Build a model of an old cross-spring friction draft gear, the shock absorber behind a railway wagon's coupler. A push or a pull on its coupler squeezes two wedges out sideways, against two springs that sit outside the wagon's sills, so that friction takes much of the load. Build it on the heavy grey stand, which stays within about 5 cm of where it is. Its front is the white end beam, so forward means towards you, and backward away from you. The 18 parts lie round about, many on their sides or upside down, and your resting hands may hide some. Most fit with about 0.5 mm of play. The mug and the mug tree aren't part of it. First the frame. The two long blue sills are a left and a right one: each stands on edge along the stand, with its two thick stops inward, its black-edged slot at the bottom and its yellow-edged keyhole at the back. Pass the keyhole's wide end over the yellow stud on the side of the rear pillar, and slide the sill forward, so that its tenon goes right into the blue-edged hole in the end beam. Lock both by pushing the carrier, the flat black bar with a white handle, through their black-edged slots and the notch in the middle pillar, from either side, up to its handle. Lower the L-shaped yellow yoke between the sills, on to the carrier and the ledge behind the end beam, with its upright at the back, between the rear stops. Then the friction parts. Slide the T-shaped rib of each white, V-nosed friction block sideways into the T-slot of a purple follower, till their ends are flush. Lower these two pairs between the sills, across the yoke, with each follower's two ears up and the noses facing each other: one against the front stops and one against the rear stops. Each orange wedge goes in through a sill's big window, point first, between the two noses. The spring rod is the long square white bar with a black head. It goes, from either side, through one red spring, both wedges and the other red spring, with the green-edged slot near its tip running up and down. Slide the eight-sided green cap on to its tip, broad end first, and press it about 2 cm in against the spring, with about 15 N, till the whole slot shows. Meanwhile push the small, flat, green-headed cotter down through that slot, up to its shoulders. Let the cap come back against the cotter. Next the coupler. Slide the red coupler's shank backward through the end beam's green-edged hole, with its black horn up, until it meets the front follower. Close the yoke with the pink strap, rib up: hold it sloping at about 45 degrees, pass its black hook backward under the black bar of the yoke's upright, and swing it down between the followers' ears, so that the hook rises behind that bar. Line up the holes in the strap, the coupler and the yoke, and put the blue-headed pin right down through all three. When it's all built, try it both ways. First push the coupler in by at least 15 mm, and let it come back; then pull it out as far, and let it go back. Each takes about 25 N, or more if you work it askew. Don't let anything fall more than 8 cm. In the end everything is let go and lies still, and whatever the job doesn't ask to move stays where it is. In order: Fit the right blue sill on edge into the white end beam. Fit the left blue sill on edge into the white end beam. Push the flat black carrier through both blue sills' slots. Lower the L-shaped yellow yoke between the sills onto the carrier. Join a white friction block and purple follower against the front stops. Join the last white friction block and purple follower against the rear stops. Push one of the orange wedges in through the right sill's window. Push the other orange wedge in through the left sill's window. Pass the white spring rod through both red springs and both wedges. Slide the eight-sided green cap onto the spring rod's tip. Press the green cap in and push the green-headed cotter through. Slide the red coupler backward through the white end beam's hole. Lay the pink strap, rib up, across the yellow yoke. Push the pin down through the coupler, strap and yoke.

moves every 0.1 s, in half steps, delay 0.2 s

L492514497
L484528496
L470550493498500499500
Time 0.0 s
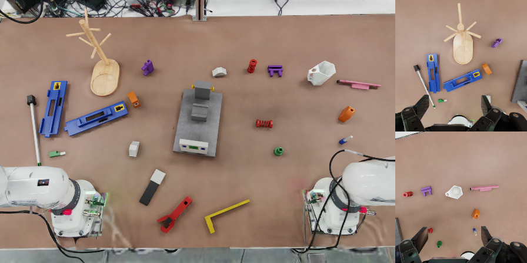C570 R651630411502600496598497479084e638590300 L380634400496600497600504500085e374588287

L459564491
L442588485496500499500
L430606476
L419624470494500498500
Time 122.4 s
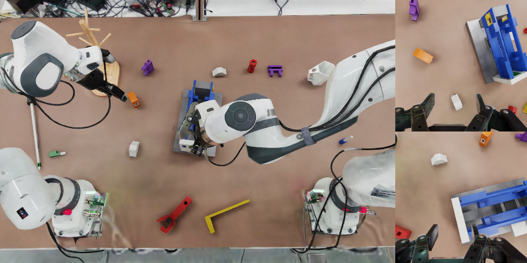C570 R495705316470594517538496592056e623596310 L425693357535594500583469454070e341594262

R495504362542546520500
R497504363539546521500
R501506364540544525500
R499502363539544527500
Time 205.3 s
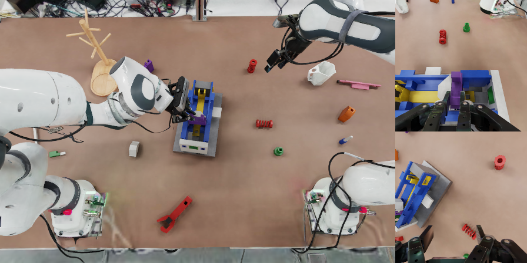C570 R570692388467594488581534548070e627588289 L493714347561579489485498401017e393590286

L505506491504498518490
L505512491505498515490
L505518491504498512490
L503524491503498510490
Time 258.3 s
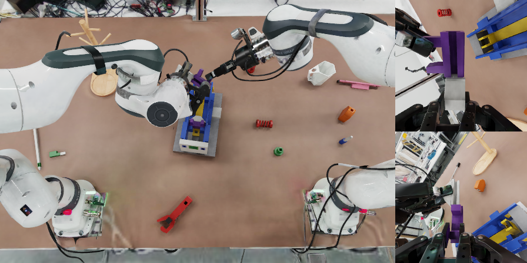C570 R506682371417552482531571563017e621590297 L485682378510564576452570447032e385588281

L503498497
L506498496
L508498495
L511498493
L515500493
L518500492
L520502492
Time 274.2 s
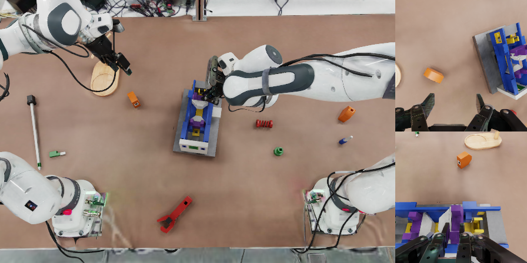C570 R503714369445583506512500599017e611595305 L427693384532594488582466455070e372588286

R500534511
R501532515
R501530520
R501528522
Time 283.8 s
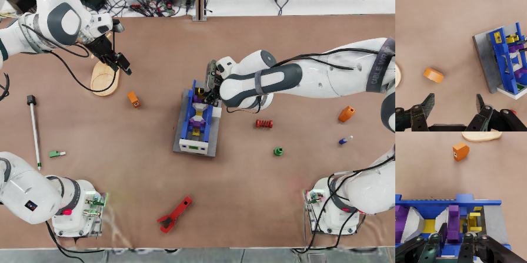C570 R504723373446584507512499599026e608600312 L427693384533594488582466455070e372588286

R531462479494498498500 L479506477499492504500
R544446473492498497500 L463512456495482507500
R554434469492498497500 L446516440496474511500
R580424461487504495500 L421526418495458519500
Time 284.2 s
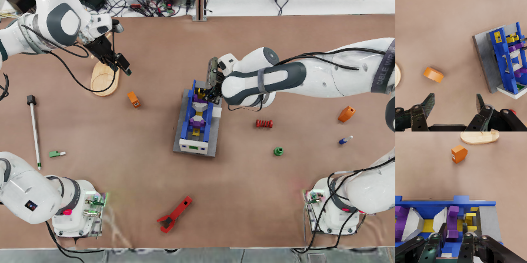C570 R505719374446584508512498599026e610598309 L426693383533594488583465456070e371587285

R605418453484510492500 L403532405495446526500
R637428446478518490540 L398556412495432530500
R663438440475526487540 L400578425498424535500
R677448435472530483540 L437596481500420536500
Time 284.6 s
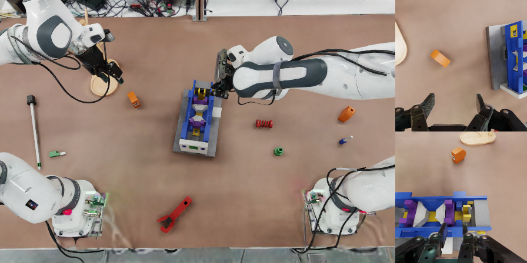C570 R514709374448585507513500599027e616592299 L416697373527595487592470474070e366587278

R680454432470534483530 L473606533501418537500
R678456433473534481518 L516590583504420536500
R677458437473534480507 L545578616501424537500
R658462441476530483500 L558570626501436532500
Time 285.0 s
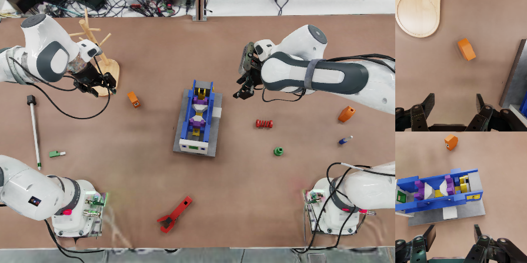C570 R538701370455589504527509596066e624587280 L408708369517598494598484514070e366587272

R640468445481526487500 L561564629503446527500
R610476451484520490500 L546568606503462520500
R587482455488514491500 L531572579503474514500
R564488460489510494500 L514566550503484510500
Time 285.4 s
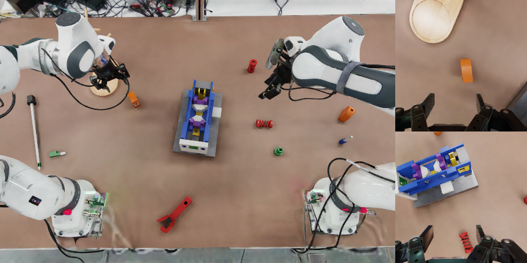C570 R561695366462593502541515590070e630588263 L416716382505600498590496544070e375588287

R549490465491508495500 L505558532502490507500
R533496469491506497500 L503538520502494505500
R519498473492504497500 L502524518504496506500
R509500476492502497500 L503514516505498504500
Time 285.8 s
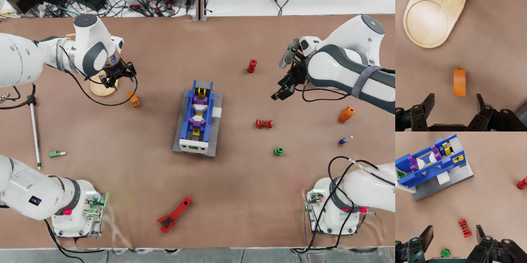C570 R571693363465594502546516587070e631589256 L418724388502600498586499551070e381591298

R505500476492502497500 L503510516505498504500
R505500476492502497500 L503510514503498503500
R505500476494500500500 L503510514502498505500
R502498482 L502510511
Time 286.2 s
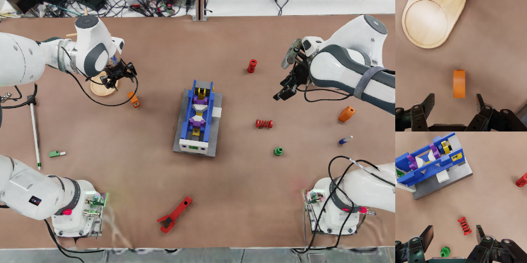C570 R572693362465594501547516587070e632589254 L418725389502600499586499551070e382591299

R502498488 L503510510
R503498492 L502508507
L500506506
L497500503
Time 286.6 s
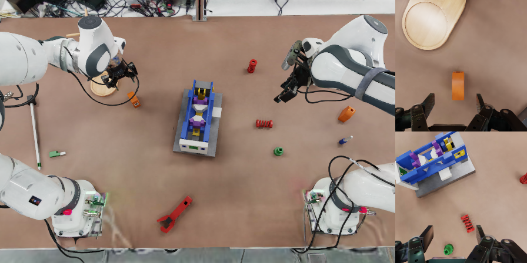C570 R573692360465594499547518586070e632590254 L419726390500600499586500552070e382592300

L497498501
L498496499
R497500503 L499496497
R497500503 L500496496
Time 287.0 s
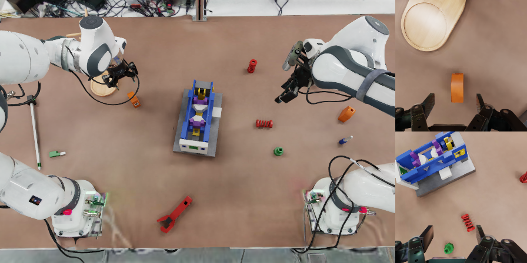C570 R573692360466594499547518586070e632590253 L418727391500600499585501552070e383592301

R497500503 L500496496
R497500503 L500496496
R495500502 L500496496
R495500502 L500498496
R495500502 L500498496
R495500502 L500498496
R495500502 L500498496
R495500502 L500498496
R495500502 L500498496
R497500503 L500498496
R497502503 L498526495
L498558495501498498500
L498578495
L500592500
L503588503
L506578507
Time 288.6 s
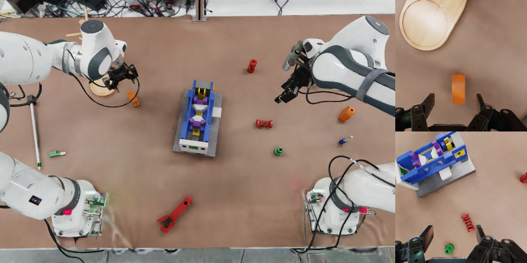C570 R573692360465594499547518586070e632590253 L418731389499600500585501552070e384593302

L507562509
L508552507
L509544510
L509540510
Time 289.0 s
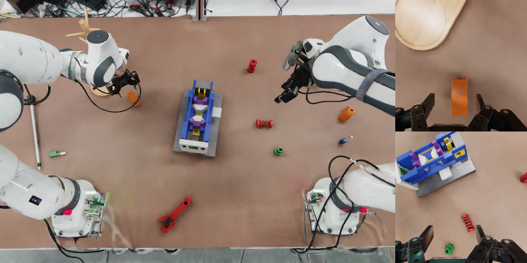C570 R573692360465594499547518586070e632590253 L417741389498600500586502552070e387596308

L509538510500498494500
L510538508500498494500
L509536510500498494500
L507534509
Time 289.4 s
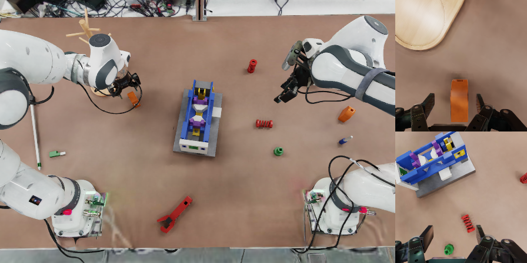C570 R573693360465594499547518586070e632590253 L417745389498600500585502552070e388597310

L507530509500498496495
L507526509500498496495
L507522511500498496489
L509520512500498494494
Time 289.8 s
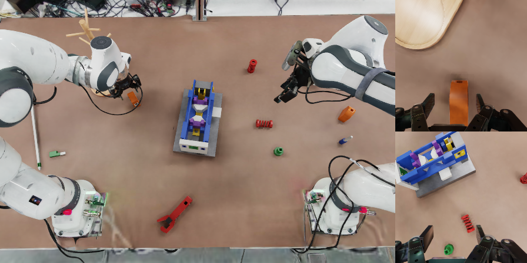C570 R573693360465594499547518586070e632590253 L417747389498600500585502552065e389598312

L509518512500498494489
L509516512500498494494
L507516511500500496489
L505510510499500497494
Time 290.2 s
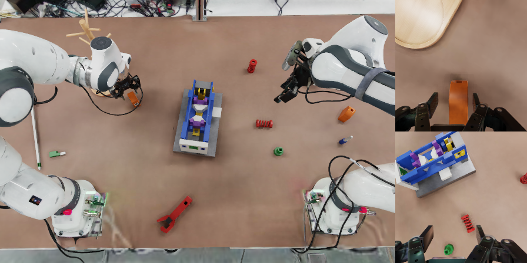C570 R573693360465594499547518586070e632590253 L418747389499600500585501553057e389598312

L504506508501500498460
L502500505500500500460
L502496501500500500460
L500496500500500500467
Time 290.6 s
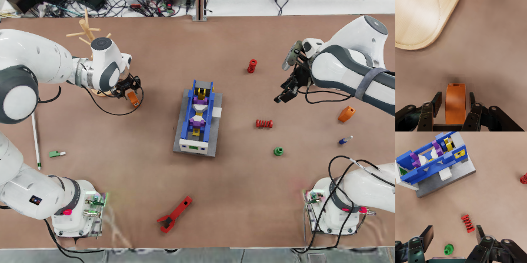C570 R573693360465594499547518586070e632590253 L418749390500600500585500553041e390600314

L501496498500500500468
L501496498500500500468
L501496498500500500468
L501496498
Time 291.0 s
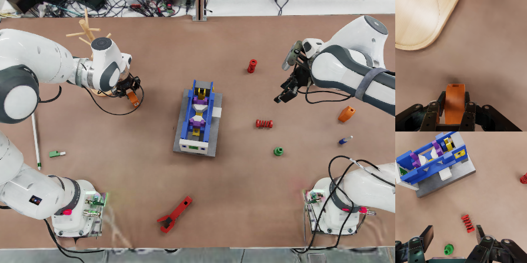C570 R573693360465594499547518586070e632590253 L418749390500600500585500553033e390600314

L501496498
L501496498
L501496498
L501496498
L501496498
L501496498
L501496498
L501496498
L501496498
L501496498
L499498497
L500498496
L500500496
L500500496
L500500496
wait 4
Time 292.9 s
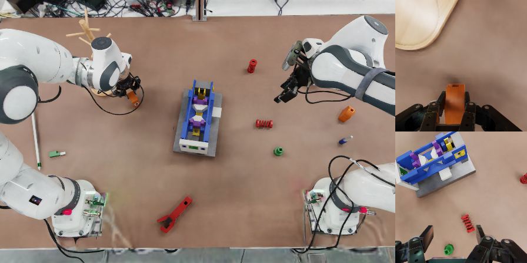C570 R573693360465594499547518586070e632590253 L419749390500600500585500553033e389599313

R487492501497504501500 L498484499
R473486503495508502500 L498466499
R452476508490514505515 L498438499
R432468511483520506515 L500416500
R405460514472532511513 L525392494501500492490
R384454519460540515500 L550378491502500484490
R368452524448548519500 L590380480503498474490
